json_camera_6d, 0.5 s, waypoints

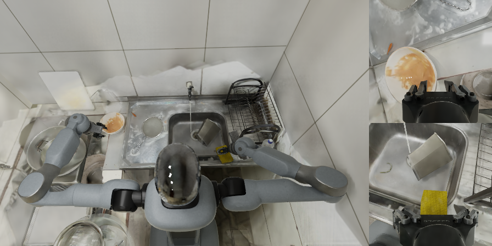R 249 165 1265, -13 17 98, 95 -28 17, 92. L -509 62 1318, 10 19 98, -23 96 -16, 41. Camera 1344, -1 -53 -85
{"right": {"position": [0.249, 0.165, 1.265], "rotation": [-0.300, -0.946, 0.123, 0.945, -0.277, 0.173], "gripper": 0.092}, "left": {"position": [-0.509, 0.062, 1.318], "rotation": [0.969, 0.207, -0.137, -0.228, 0.961, -0.159], "gripper": 0.041}}

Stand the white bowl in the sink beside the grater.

{"right": {"position": [0.249, 0.165, 1.265], "rotation": [-0.293, -0.948, 0.125, 0.948, -0.271, 0.169], "gripper": 0.093}, "left": {"position": [-0.507, 0.068, 1.339], "rotation": [0.969, 0.207, -0.136, -0.228, 0.961, -0.157], "gripper": 0.000}}
